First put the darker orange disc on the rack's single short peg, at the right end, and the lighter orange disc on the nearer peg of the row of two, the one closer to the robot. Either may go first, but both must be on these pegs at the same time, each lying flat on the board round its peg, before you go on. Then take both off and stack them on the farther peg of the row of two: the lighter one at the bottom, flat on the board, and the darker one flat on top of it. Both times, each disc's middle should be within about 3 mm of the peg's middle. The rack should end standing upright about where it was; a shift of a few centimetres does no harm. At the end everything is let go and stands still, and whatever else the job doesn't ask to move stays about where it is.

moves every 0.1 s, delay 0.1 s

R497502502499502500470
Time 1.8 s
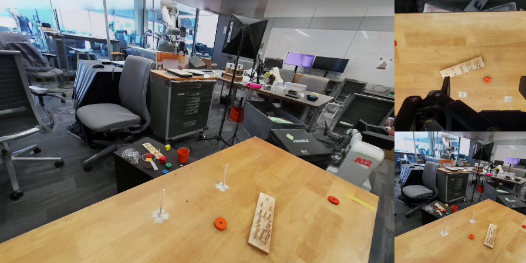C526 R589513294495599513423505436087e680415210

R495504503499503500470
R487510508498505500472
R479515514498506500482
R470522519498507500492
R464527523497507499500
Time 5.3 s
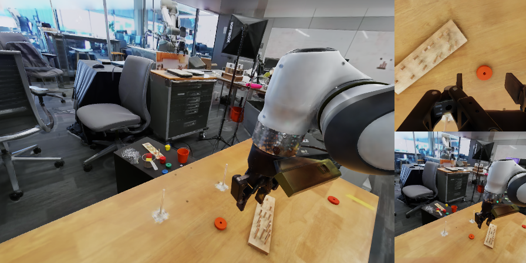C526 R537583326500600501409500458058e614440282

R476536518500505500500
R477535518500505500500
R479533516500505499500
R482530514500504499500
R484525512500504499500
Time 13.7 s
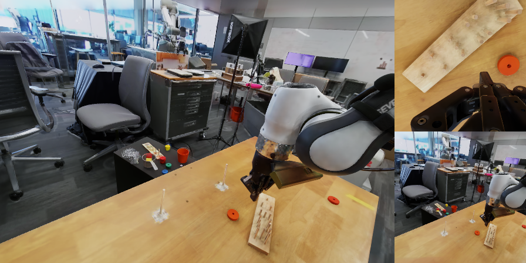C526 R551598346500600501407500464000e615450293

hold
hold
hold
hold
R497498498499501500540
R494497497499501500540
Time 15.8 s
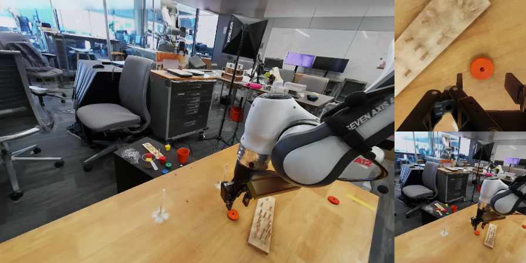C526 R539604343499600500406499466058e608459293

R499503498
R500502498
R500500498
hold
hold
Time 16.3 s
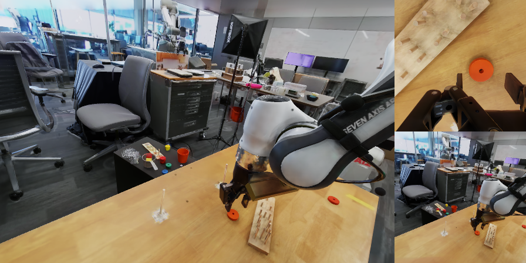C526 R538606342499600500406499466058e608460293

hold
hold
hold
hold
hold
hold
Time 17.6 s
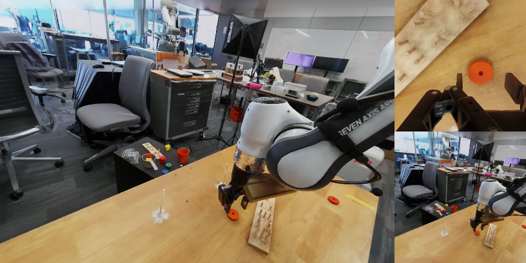C526 R538607342501600499406500467058e607462293

R498511503
R498510503
R498509503
R498510502
R499509502
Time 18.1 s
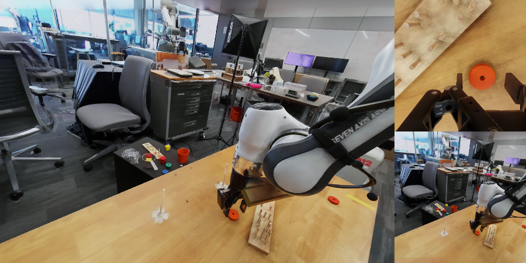C526 R538611342501600498406500467058e606465294

R499508502
R499506502
R499504503
R499502503
R499502503
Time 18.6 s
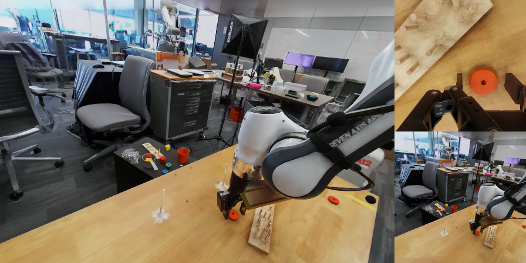C526 R538613341501600498406501467058e606466294

R499502503
R498502503
R498501502
R499501501
R500501501501500500460
R500500500500500500460
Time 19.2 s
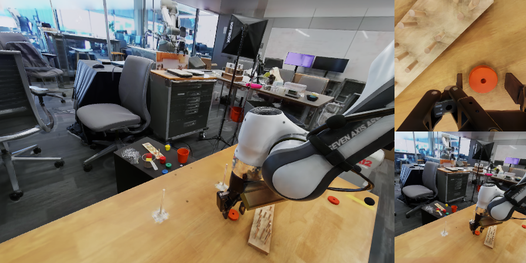C526 R538613342501600499406500467057e606467294

R500500500500500500460
R500499500500500500460
R500499500500500500463
R500500500500500500464
R500500500500500500464
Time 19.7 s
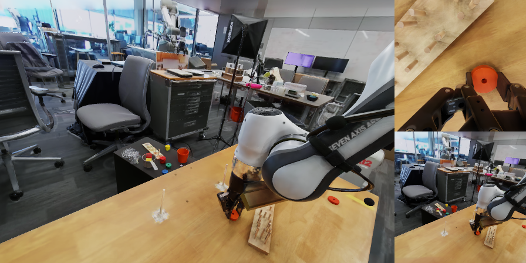C526 R538613342501600499406500467036e605467293

R500500500500500500464
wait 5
R501500500
hold
hold
R501496500
R501493500
R504483500
R507474501
R519463503
R533455503
R547458502
R556463501
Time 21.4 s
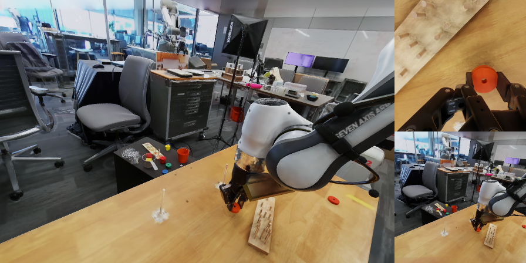C526 R540606345500600501405500468036e608462293

R556470498498497499490
R556479497498497499490
R552485496498497500490
R545489495499497500490
R538492495499496500490
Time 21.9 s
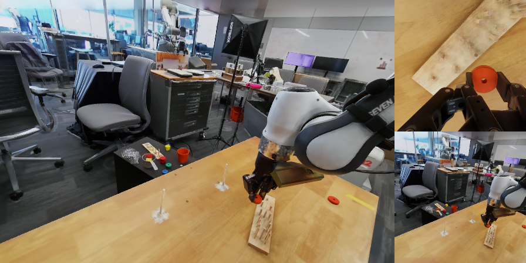C526 R557600349501600500405501469036e616452295

R532495495499496500490
R527495495500496500490
R523496496500496500490
R518494496500497500490
R515495496500497500490
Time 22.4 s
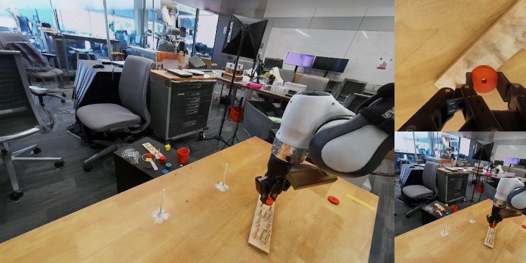C526 R566602349501600499405500469036e620450296

R513496496500496500490
R513498496500496500490
R513499497500496500490
R512499497500496500490
R510499497500496500490
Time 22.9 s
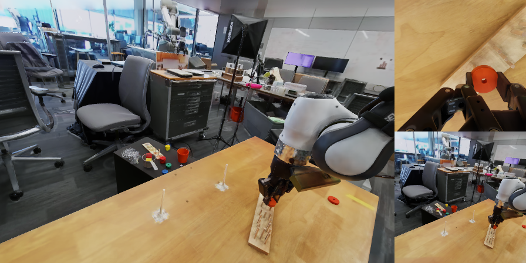C526 R568603349501600499405501469036e620450296

R508499497500497500490
R506499497500497500490
R506498497500497500490
R506498497499497500490
R506498497499497500490
R506498497499497500490
R505498498500497500490
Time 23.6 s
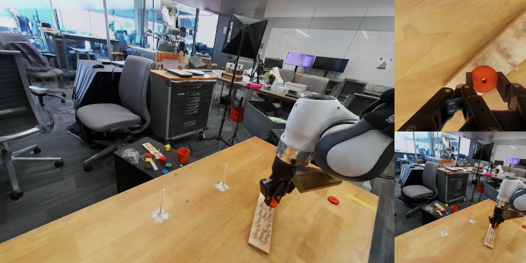C526 R569603349501600499405501469036e620450296

R503497498
R501497498
R500496498
R500496498
R499496499
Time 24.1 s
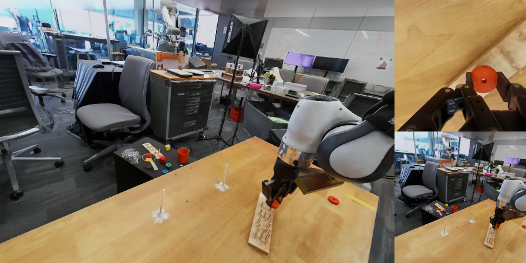C526 R570604349501600499406501466036e621450297

R500497499
hold
hold
hold
hold
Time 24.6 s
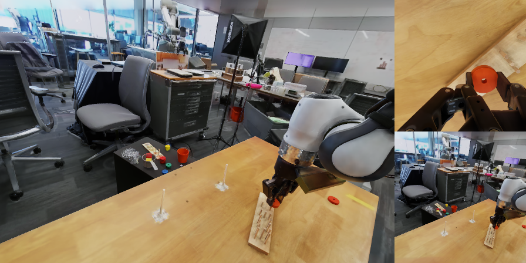C526 R570602348501600500406501466036e621448296

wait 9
R499503501
R499505501
R499507501
R499509501
R499510502
R498510502
R498510503
R498509504
R497509504
R497508505
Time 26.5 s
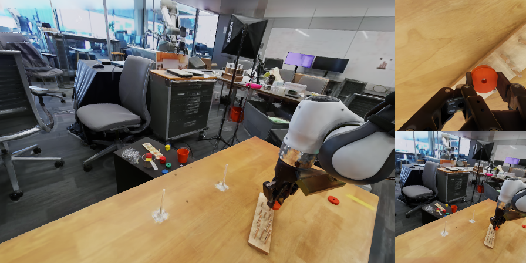C526 R571604347501600499406501466036e621449297

R497508505
R497508505
R497507505
R497507506
R497507506
R497506506
R498505505
R499503503
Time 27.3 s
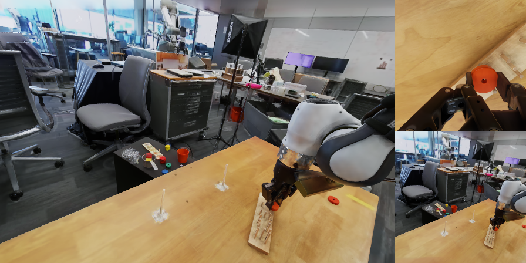C526 R570605348501600499406500466036e621451297

R500502502
hold
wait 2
R500499500
R500500500
R499501500
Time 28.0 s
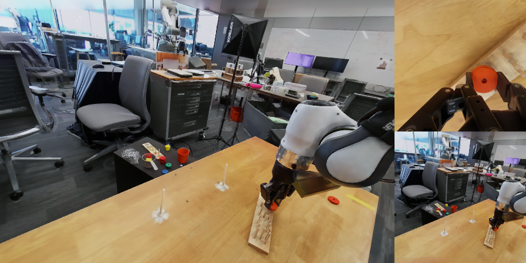C526 R570606349501600499406500466036e620452298

hold
R499502500
R499503500
R500505500
R500506500
R500508499
R500509499
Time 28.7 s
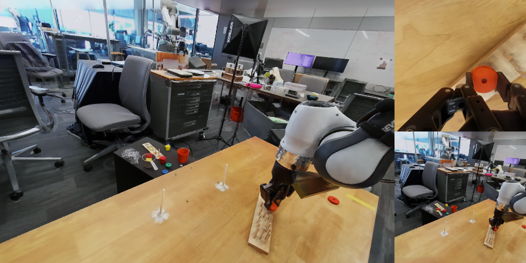C526 R570607349501600500406501466036e620452298

R500509499
R500508499
R500507500
R500506500
R500505500
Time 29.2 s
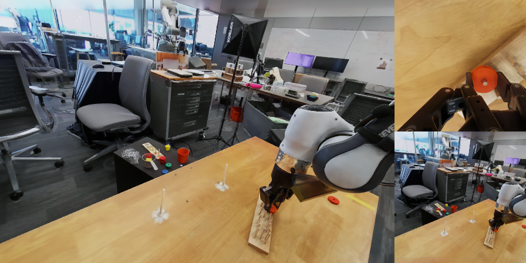C526 R570609349501600500406501466036e619454298

R500503500
R499502500
hold
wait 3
R500500499499501500514
R501499498499500500510
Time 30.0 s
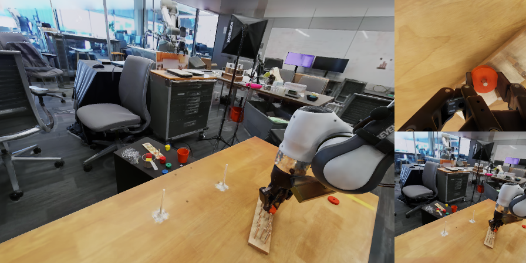C526 R570610349501600500406501466036e619455298

R501498498499500500510
R502496497499500500505
R502492497
R503488496
R503481496
R503474496
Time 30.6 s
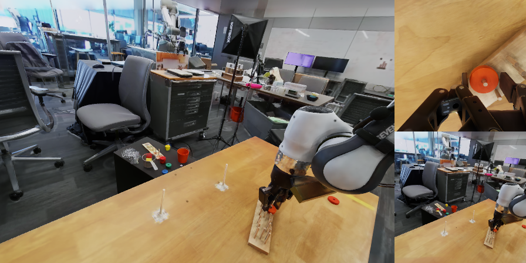C526 R570610349501600500406501466046e619454298

R508469497499500500512
R514466496499500499512
R530467496498500499511
R543468497497500499500
R542473496497499499500
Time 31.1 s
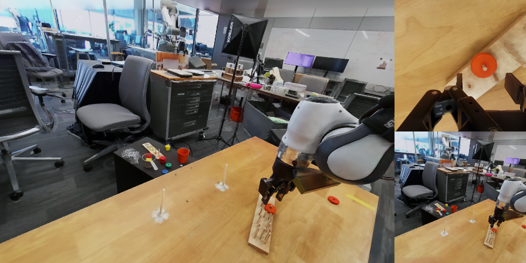C526 R571604352500600502405500467058e621450297

R546477497497498499500
R547479497497498499500
R550481498497497499500
R540483496497497500500
R542484498498497500500
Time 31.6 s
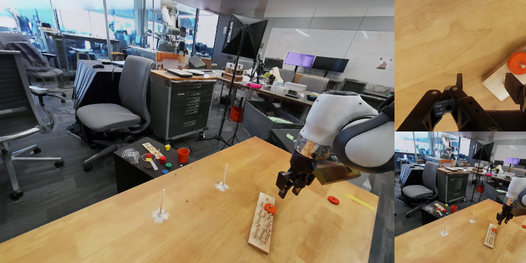C526 R586600356501600501405501469058e629445298

R543485498498497500500
R547486500498497501500
R538486498499497501500
R540488500499497501500
R541489500499497501500
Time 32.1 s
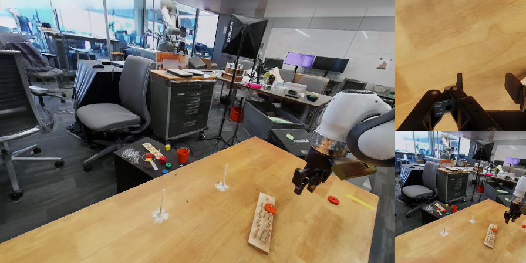C526 R601598359502600500405502469058e636443300

R545490501499496501500
R537490499500497501500
R539491500500497501500
R541492501500497501500
R546493503500496501500
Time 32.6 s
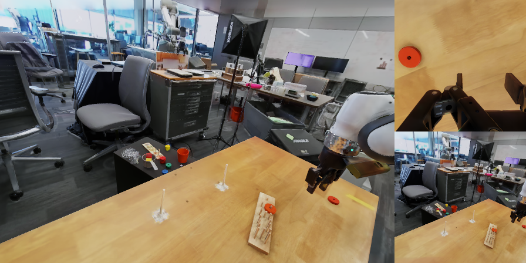C526 R615599363502600499405502469058e643442301

R538492501500497501500
R539495501500497501500
R537498501500497501500
R535499501500496501500
R533502501500496501500
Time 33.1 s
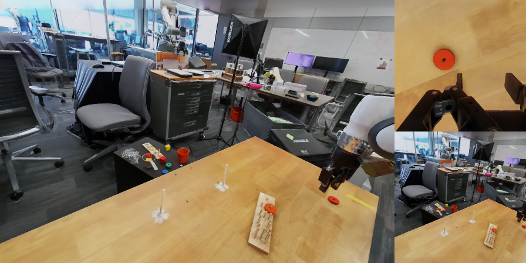C526 R629599366502600499405502469058e650442303

R528505500500497502500
R523507500499497502500
R518507499499497502500
R511504500500497501500
R506504501500497501500
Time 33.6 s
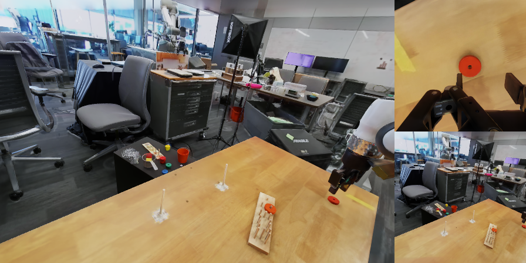C526 R639601367502600499405501469058e655443304

R504505502500497501500
R505506502500497501500
R507507502500497501500
R507506502500497501500
R506506502501497501500
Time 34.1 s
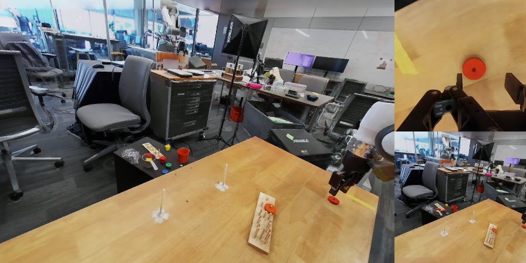C526 R640604367502600499405501469058e655445306

R505505502501497501500
R504503501500497501500
R503501501500497501500
R503499501500497501500
R503499501500497501500
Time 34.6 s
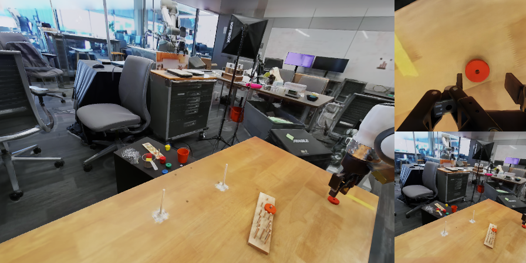C526 R641605368502600499405501469058e656447307

R503499500500497501500
R502499500
hold
R498499500
R497499499
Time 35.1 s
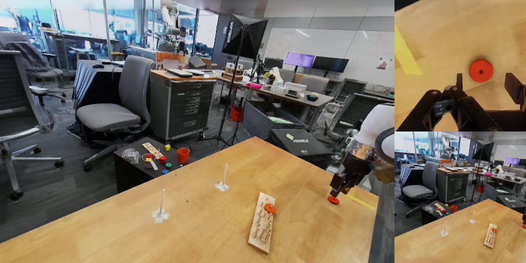C526 R642605368502600499406501466058e656447307

R498499499
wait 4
R500502500
R500506502
R501510502
R501515503
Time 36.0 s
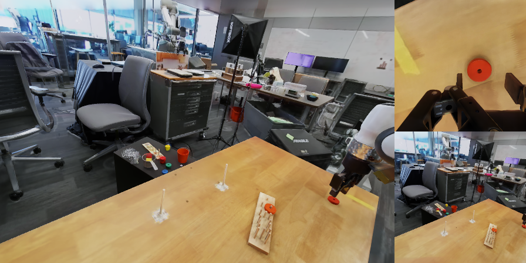C526 R642605368501600499406501466058e657447307

R501514504
R501514504
R501514505
R501512505
R502512504
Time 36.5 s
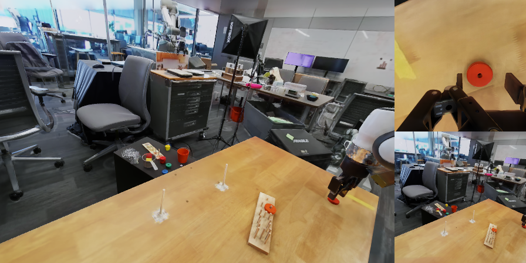C526 R641609368500600499406500466058e657449308

R502512504
R503511503
R503510503
R503507503
R503505502
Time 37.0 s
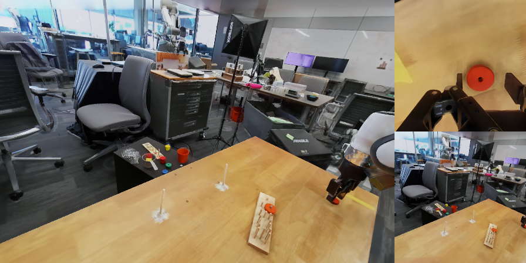C526 R641612368500600499406499466058e657452310

R503504503
R503503503
R503503503
R503503503
R502503502
R501503502
R500502501500500499460
